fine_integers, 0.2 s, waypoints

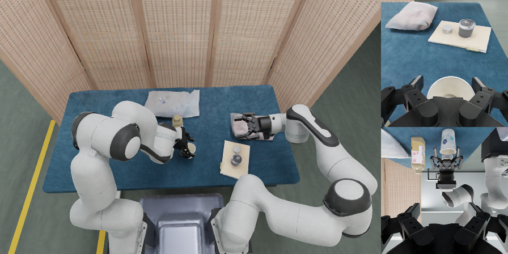R 394 -300 266, 1 99 -17, -100 1 -1, 85. L 384 -91 77, 1 -74 -67, -100 0 0, 85. Camera -171 -34 1225, 51 -3 -86, -5 -100 1
39365,-30041,26572,-13292,13347,11114,8456,38392,-9100,7691,17283,-17273,7734,8457

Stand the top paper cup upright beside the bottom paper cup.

39336,-30027,26585,-13264,13344,11223,8500,38013,-4578,13613,17205,-17261,7655,8452
